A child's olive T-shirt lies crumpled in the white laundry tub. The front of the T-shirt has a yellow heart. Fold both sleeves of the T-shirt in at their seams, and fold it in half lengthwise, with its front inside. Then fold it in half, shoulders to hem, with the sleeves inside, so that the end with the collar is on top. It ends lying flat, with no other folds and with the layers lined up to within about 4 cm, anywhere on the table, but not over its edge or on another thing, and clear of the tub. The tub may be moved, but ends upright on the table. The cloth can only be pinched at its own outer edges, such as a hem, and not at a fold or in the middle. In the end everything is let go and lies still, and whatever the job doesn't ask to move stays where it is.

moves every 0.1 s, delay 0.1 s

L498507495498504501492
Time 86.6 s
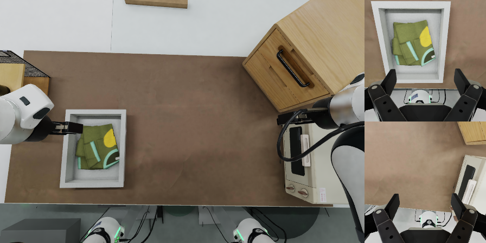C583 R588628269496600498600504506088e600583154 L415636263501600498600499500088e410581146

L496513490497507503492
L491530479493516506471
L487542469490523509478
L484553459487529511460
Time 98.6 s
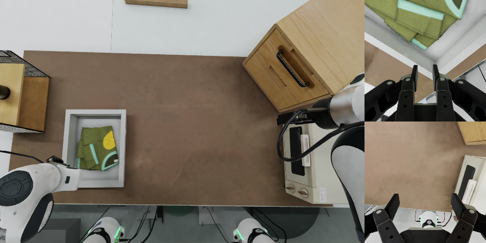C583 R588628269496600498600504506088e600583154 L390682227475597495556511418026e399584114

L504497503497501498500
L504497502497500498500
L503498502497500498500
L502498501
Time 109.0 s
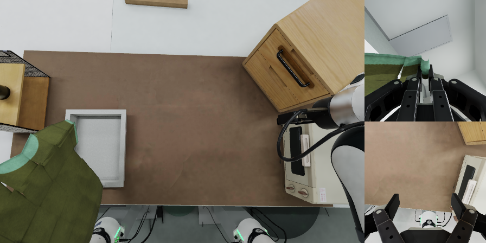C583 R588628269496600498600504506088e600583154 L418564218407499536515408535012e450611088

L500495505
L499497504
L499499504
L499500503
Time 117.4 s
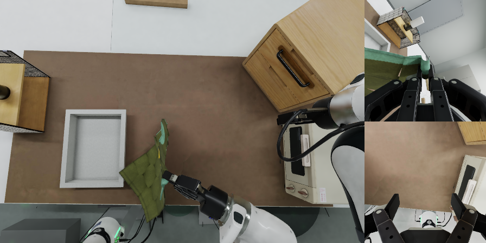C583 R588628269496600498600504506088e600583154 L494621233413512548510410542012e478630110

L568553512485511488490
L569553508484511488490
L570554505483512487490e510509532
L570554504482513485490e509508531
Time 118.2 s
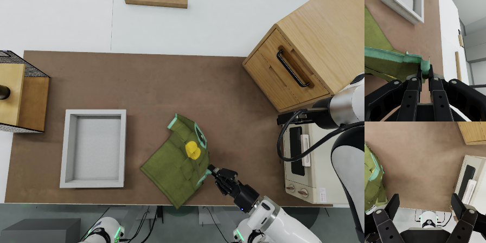C583 R588628269496600498600504506088e600583154 L531655232435548558502424565012e483635120

L563561522472526473490
L560559523470526471490
L552558527469526470490e490469527
L547557530469526469490e489470536
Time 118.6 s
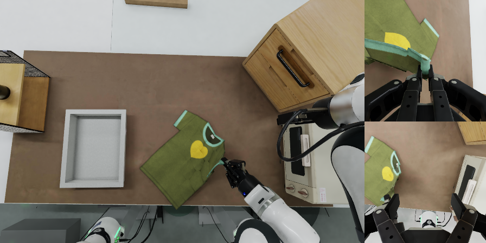C583 R588628269496600498600504506088e600583154 L549675237460573555505442581012e482632125

L541555536470526469490
L536554540471526469490
L532550540473525470490
L529546540475524471490
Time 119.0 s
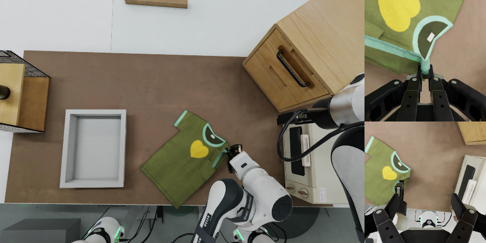C583 R588628269496600498600504506088e600583154 L558696246491593535515467593012e481628136

L525538535479520473490
L524531533483518475490
L519518527489514479490
L515509523493511482490
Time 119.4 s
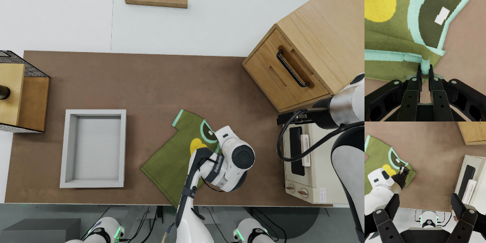C583 R588628269496600498600504506088e600583154 L561716255517598508529487595012e479628154

L507499517497507487490
L500498510499504490490
L497497507500502493490
L495497505501501493490
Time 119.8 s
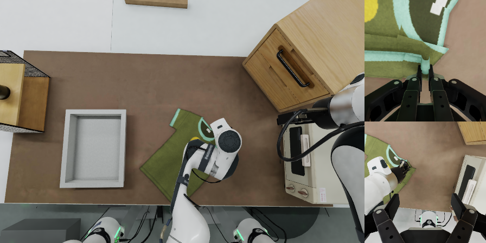C583 R588628269496600498600504506088e600583154 L562717257523597503533489594012e478628159

L496496506501501494490
L498496507501501494490
L500496507501500494490
L501496508502500494490e499497499
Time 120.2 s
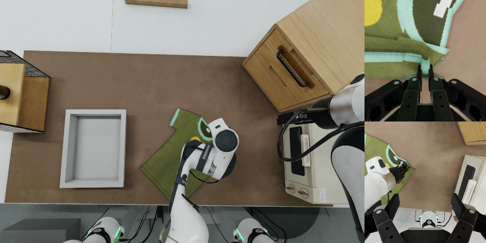C583 R588628269496600498600504506088e600583154 L560717257524597502534490594012e477627159

L501496508502500494490e499498499
L501496509502500495490
L499495509502500497490
L499495507
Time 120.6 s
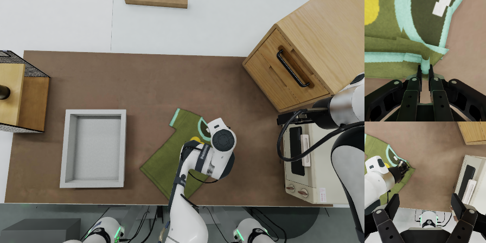C583 R588628269496600498600504506088e600583154 L560717258527596503534488593012e477627159

L500496504
L502496502
L502496501
L502496500
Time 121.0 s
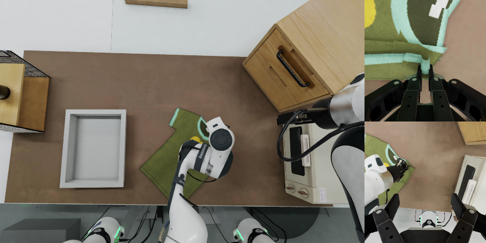C583 R588628269496600498600504506088e600583154 L560717258528596503533487593012e477627159

L502497500
L502497500
L502497500
L502497500
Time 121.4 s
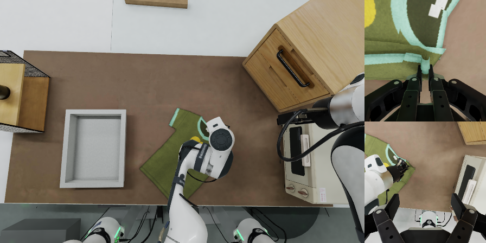C583 R588628269496600498600504506088e600583154 L560716259528596503533487593012e477627159

L501498500
hold
hold
hold
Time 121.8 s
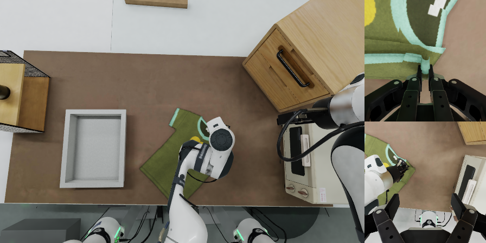C583 R588628269496600498600504506088e600583154 L560716258528596503533487593012e477626159

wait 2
L501500500500500500528
L501500500500500500528
L501500500500500500528
L500500500500500500518
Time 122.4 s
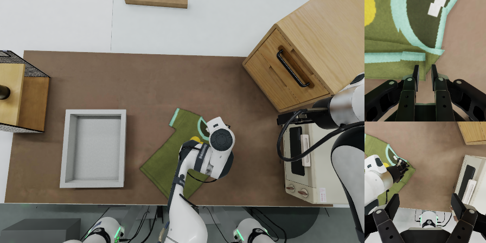C583 R588628269496600498600504506088e600583154 L560716258528596503534487593028e477626159

L500500500500500500505
hold
hold
hold
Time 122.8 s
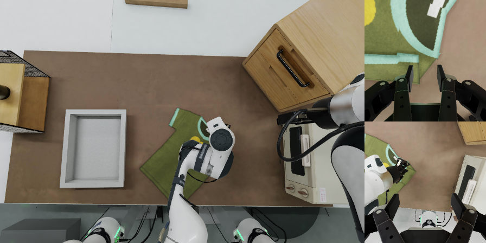C583 R588628269496600498600504506088e600583154 L560716258528596503534487593040e477626159

hold
hold
hold
hold
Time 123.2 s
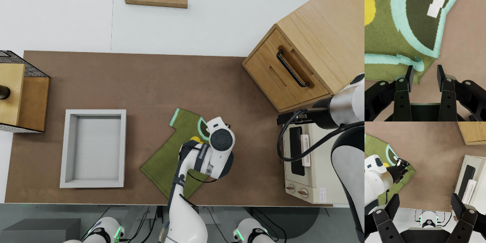C583 R588628269496600498600504506088e600583154 L560716258528596503534487593040e477626159

L499495500
L497490500
L493477500
L490466499
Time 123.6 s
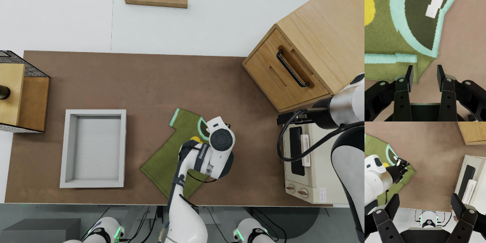C583 R588628269496600498600504506088e600583154 L560714259528596504533486593040e477626159

L478459503498500504500
L467457507497500507500
L453464519497500513500
L445473530497500517500
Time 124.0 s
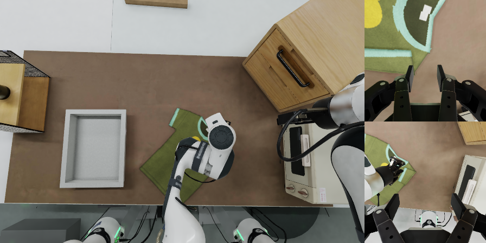C583 R588628269496600498600504506088e600583154 L555703262526596504534486593040e475622159

L440484539496500517493
L438492545496499516493
L442502546494500508493
L448509544493501500500
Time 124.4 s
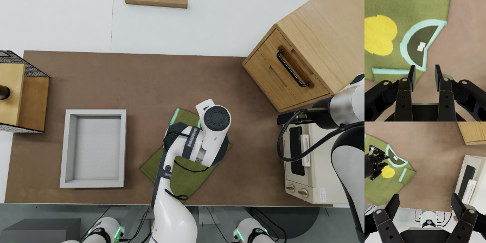C583 R588628269496600498600504506088e600583154 L537695274514599500535495594033e470621168

L456516538490502487500
L464519532488502476500
L468519528486502468500e469504542
L469518524485502464500e465506544
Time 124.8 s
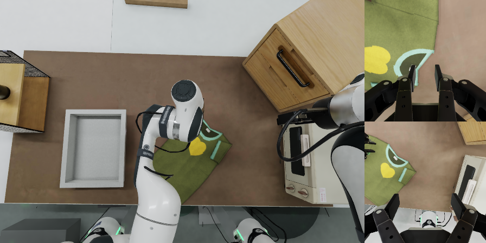C583 R588628269496600498600504506088e600583154 L525699285528596492535498594033e464623179

L470516521485502463500
L471516521485502462500
L475515520487502465500
L478514520488502468500
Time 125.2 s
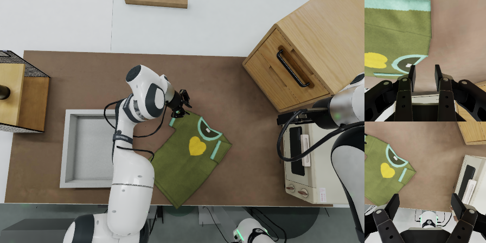C583 R588628269496600498600504506088e600583154 L515703293561577478534500594033e454626192

L486510516491503476500
L492507512494503482500
L500504507497503489500
L504502503499503494500
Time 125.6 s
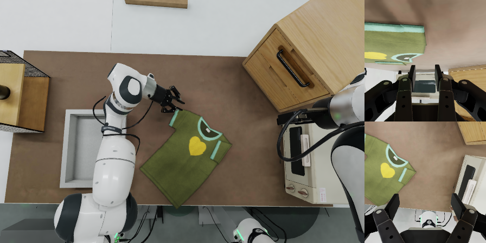C583 R588628269496600498600504506088e600583154 L508706298578557473533500594033e444632202

L506501500499503497500
L505500499499503498500
L503501499499503499500
L501502499
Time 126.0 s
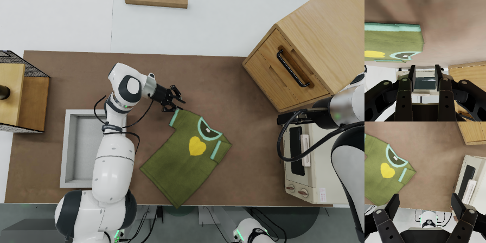C583 R588628269496600498600504506088e600583154 L510706298579554471534499594033e442635204

L499503500
L499503500
hold
hold
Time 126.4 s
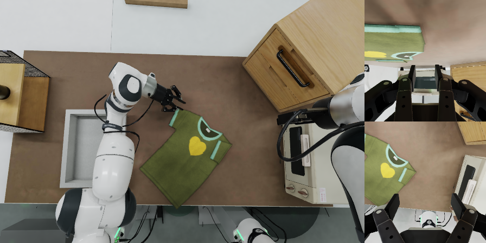C583 R588628269496600498600504506088e600583154 L509707298579554470536500593033e442636205

hold
L501498500
hold
hold
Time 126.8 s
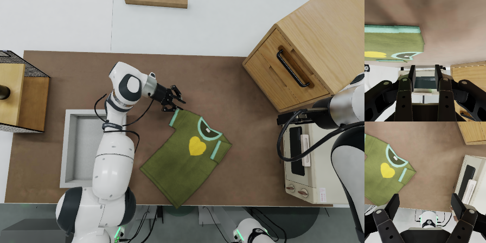C583 R588628269496600498600504506088e600583154 L510707298579553470536500593033e442637205

hold
hold
L496504498500498500500
L493508497
L492516496500496500500
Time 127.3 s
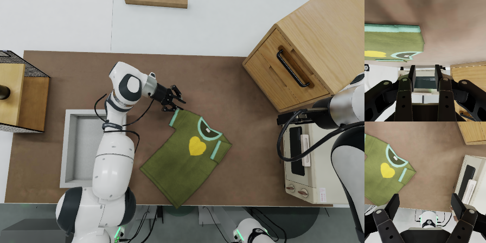C583 R588628269496600498600504506088e600583154 L510707298579553470536500593033e442637205

L493522495501495500500
L498526495502496500500
L504527496503496500500
L507522498503497499500
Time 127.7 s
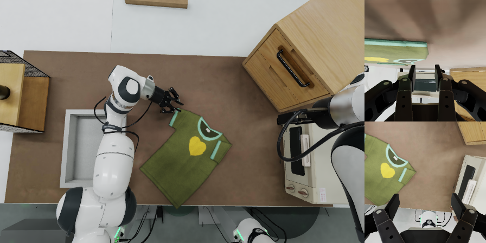C583 R588628269496600498600504506088e600583154 L507713296579553470534503594033e442637205

L508519500504498499500
L505513501504498500467
L503509503504498500467
L501506503504498500468
